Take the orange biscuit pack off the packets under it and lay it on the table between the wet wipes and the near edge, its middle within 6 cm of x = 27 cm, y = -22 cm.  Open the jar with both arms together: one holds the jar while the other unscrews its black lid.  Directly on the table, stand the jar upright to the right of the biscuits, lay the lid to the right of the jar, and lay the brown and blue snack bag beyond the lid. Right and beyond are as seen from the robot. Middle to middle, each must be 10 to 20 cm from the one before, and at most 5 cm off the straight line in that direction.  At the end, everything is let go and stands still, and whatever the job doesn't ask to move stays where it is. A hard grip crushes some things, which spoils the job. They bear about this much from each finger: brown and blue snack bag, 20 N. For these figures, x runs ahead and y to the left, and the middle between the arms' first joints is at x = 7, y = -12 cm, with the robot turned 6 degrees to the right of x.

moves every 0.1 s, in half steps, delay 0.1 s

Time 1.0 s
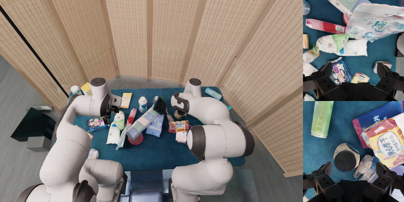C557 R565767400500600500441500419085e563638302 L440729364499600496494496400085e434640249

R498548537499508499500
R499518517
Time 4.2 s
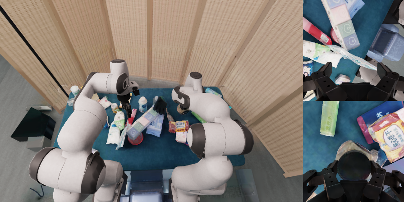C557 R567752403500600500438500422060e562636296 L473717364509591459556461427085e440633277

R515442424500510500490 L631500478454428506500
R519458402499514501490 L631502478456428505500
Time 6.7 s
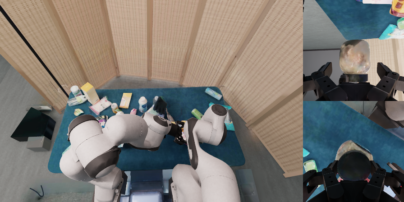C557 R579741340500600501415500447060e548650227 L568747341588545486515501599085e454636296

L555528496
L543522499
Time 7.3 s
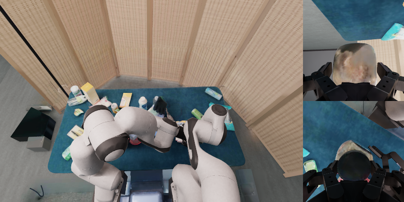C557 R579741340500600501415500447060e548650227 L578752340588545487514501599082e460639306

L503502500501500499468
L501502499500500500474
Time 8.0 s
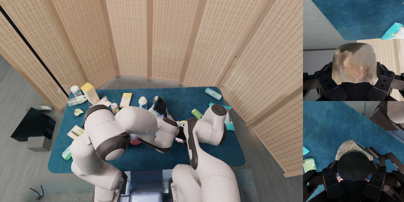C557 R579741340500600500422500437060e549650226 L579752340588545487514500599075e460640306

R499498501500430500490
R499498501499426501490
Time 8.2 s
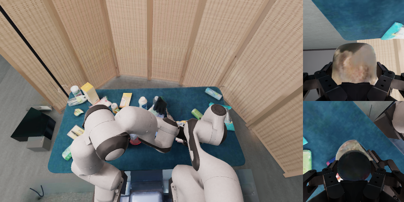C557 R579741340501600500442501419060e553650226 L578752340588545487514500599075e460640307

R499498499499426501490
R499496499499426501490
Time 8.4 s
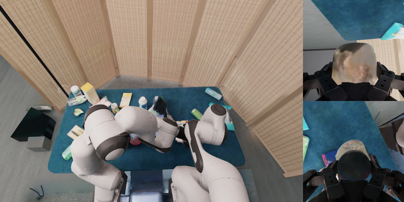C557 R579741340501600500467500406060e557650225 L578752340588545487514500599075e460640307

R499496499500426503490
R499496499500426503490
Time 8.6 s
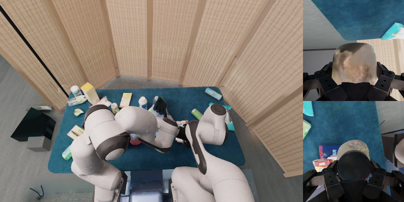C557 R579741340501600500494500400060e561651224 L578752340588545487514500599075e460640307

R499496499499426501490
R497496500499438501490
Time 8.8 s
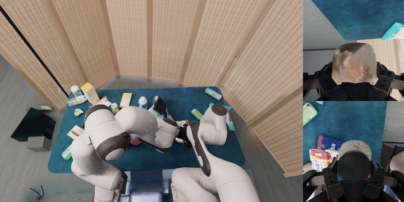C557 R579740340500600500523500403060e566651223 L578753340588545487514500599075e460640307

R499500499499452501490 L503494500
R500498497500472500490 L503492500
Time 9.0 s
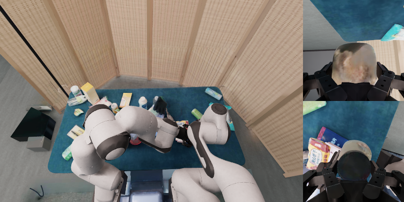C557 R579740340500600500540500408060e569652223 L578753340588545487514500599075e460640307

R499490496500486500490 L501494499
R497476497
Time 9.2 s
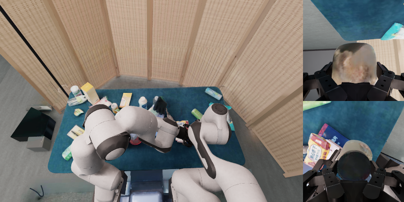C557 R579738340501600501545501411060e570653222 L579753340588545487514500599075e460640307

R497468497
R496468498
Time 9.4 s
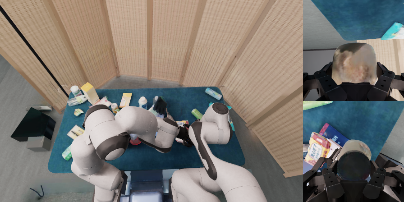C557 R579735340501600501546500411060e570654221 L579752340588545487514500599075e460640307

R497476497
R497492497e513502499
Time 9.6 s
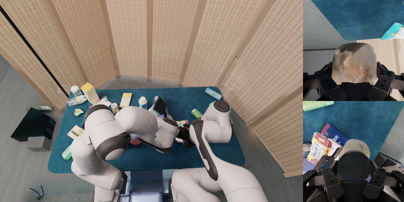C557 R579732340501600501546500411060e570654220 L579752340588545487514500599075e460640307

Re513500502
R497506500
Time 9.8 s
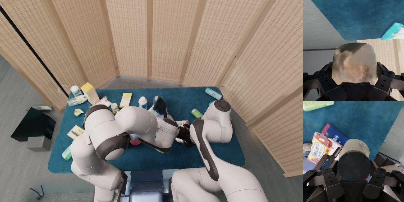C557 R579731340500600501546500411060e571654220 L579752340588545487514500599075e460640307

R499506499
R500506500
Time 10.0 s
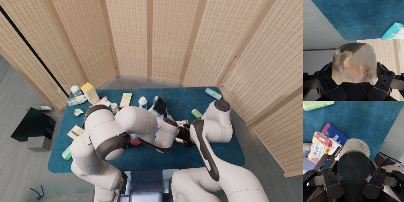C557 R579731340500600500546500411060e572655220 L579752340588545487514500599075e460640307

hold
hold
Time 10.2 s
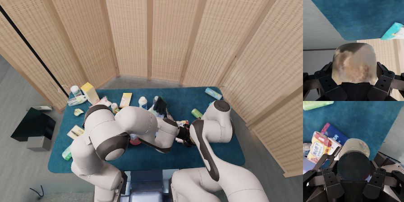C557 R579732340500600500546500411060e572654220 L579752340588545487514500599075e460640307

hold
hold
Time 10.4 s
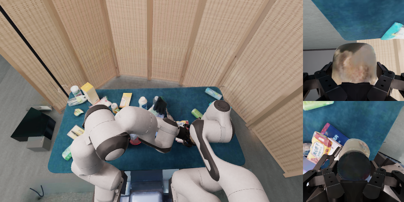C557 R579732340500600500546500411060e572654220 L579752340588545487514500599075e460640306

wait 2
R523510498500506500490 L489508491500498500490
R547522498500510500490 L478518482500494500490
R581546497500514500490 L461530465500490500490
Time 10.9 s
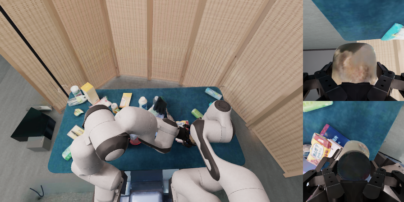C557 R583734340500600500542500409060e571653221 L576754338588545489513501599075e460639305

R595560498500518500490 L454536458500486500490
R588576496500520500490 L453542459503486500490
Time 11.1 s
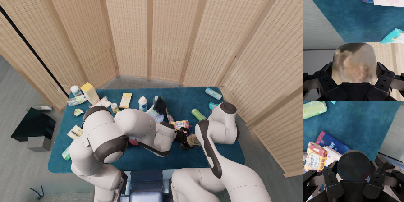C557 R593740339500600500536500407060e569650225 L572758334589546492508501600075e459638303

R572580497500520500490 L459544464503486500490
R544592495500518500490 L470554473501490499490
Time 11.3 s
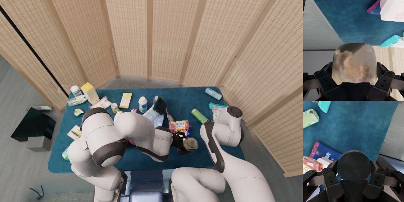C557 R601748339500600500528500404060e568646231 L567763330589546497503500600075e459638302

R531600496500518500490 L477562480501494499490
R517612495501518499490 L488578492
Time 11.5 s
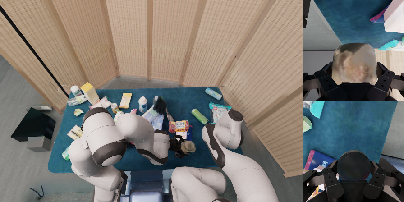C557 R604758338499600499522499402060e569642239 L564768327589546499501500600075e460640305

R512618495501518499490 L494584500
R507620493501518499490 L503580500
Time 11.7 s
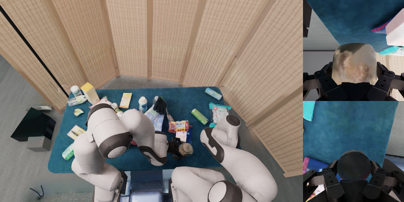C557 R605771337500600500515500401060e571637251 L563777327589545499501500600075e464644313

R506620495500518500490 L503574500
R504608499500514500490 L503558500
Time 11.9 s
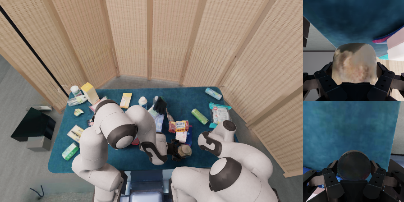C557 R606783336500600499508499400060e574635269 L563785327589545499501500600075e467649321

R501596501500512500490 L503548500
R503566506503506500490 L503530500
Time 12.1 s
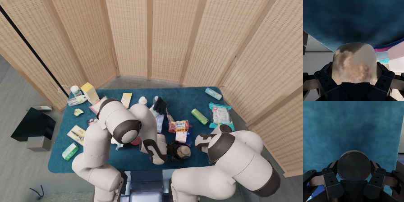C557 R606793336500600499505499400060e574635285 L563790327589545500500500600075e469652325

R501554501e463532635 L503520500
R506552495e476532616 L500512500500500500514
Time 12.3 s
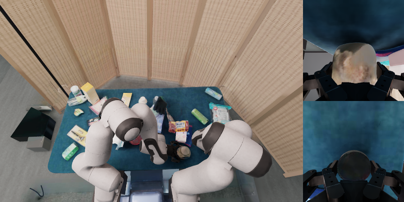C557 R606795338499600500504500400060e572636294 L563791327589545500500500600075e470654327

R501552489e486534607 L501510499500500500510
R495540491499500499525e493526576 L501506499500500500510
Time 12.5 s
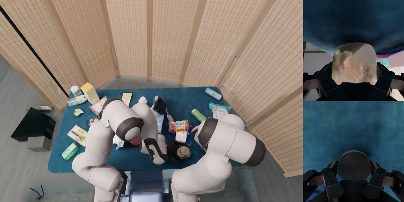C557 R607798337500600500504500400060e571638302 L563792327589545500500500600080e470654327

R493524495500500500525e499518544 L500506500
R497508500501502501525 L497508497
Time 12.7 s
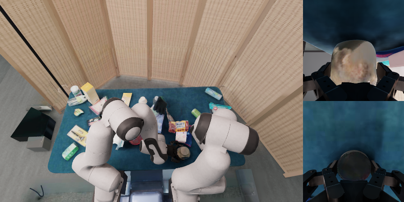C557 R606802336500600499504499400069e570640307 L564792327590544500500500600085e471654327

R501496504501502501516 L497508497
R499498501501500501507 L499504499
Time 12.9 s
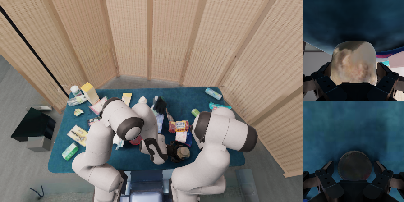C557 R606802336500600500503500400085e570641308 L563792327589545500500500600085e471655327

hold
hold
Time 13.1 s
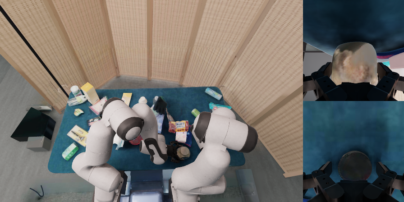C557 R606802336500600500503500400085e571640308 L563792327589545500500500600085e471655328

hold
hold
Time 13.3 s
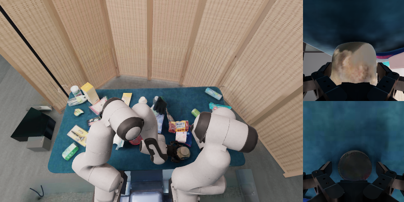C557 R606802336500600500503500400084e571640307 L563792327589545500500500600085e471655327

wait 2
R499484499 L500486500
R499470499 L500470500
R494446503 L500438500
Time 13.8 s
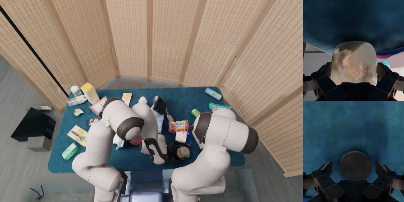C557 R606799337500600500503500400084e570638303 L564790327589545500500500600085e470653325

R490434504 L499420501500502503500
R484422515e549478318 L493404507500506506500
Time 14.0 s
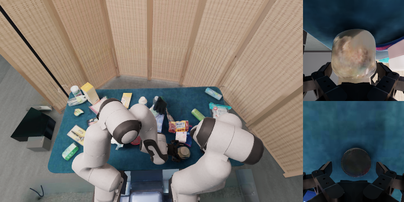C557 R606795337499600501503501400084e572636295 L564782327589545500501500600085e466647319

R470408524497502497500e537486305 L488398511500510508500
R457398539496502493500e522492318 L479388519499514511500
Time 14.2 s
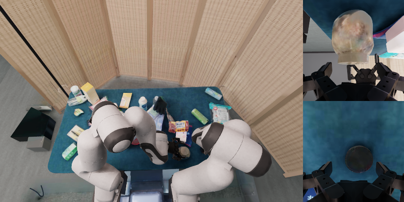C557 R603790340497600501504501400084e574635284 L563772329588548497504499600085e461641308

R451398550496502487500e509500352 L475384520499518514500
R447410561495504486500e499504409 L460384525507528510500
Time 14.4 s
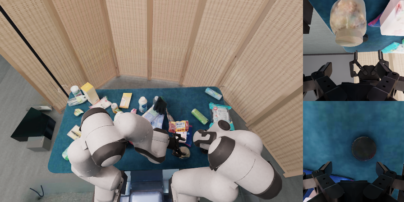C557 R598780345500600501503501400084e575635269 L561759331585552492510499599085e455636294

R443438562495502491500 L446392530511536506500
R438464556 L422408538517548498500
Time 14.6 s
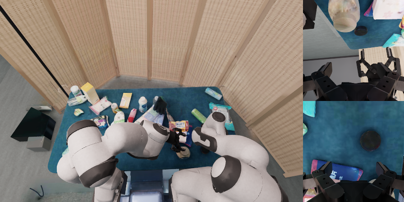C557 R592773351503600499503499400084e575635264 L557747334583554484523494597085e449634282

R438462556497502497500 L410412546526560493500
R432468550497504497500 L400418550529566487500
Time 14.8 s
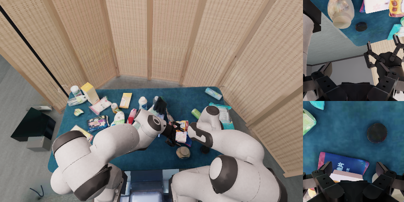C557 R586769357504600499502498400084e575634265 L548738338579554472543483589085e446634277

R427474547499502496500 L395422551530568489500
R421488544497502494500 L393430548532566490500
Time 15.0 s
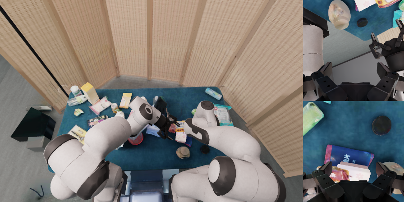C557 R578766362506600498502498400084e573634268 L537729344574554460562470573085e444633277

R420492540 L393436545532564490500
R416500538497502497500 L393450540530560492500
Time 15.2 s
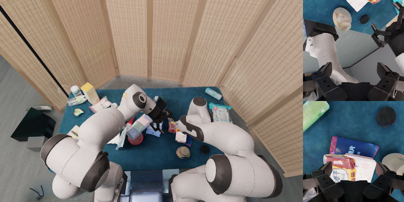C557 R569765366508600498501498400084e571634272 L526722348566557451575458551085e443633280

R415502537497502497500 L392460538529558496500
R415508531496502496500 L389470535528556499500
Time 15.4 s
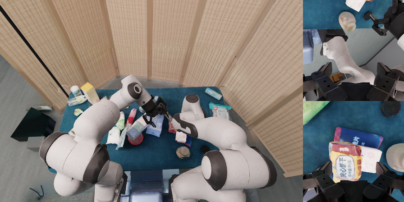C557 R561765370508600497501497400084e569633277 L515718352556562445582452529085e442633283

R416510533 L388474534528554499500
R425520524499502496500 L384482532530550497500
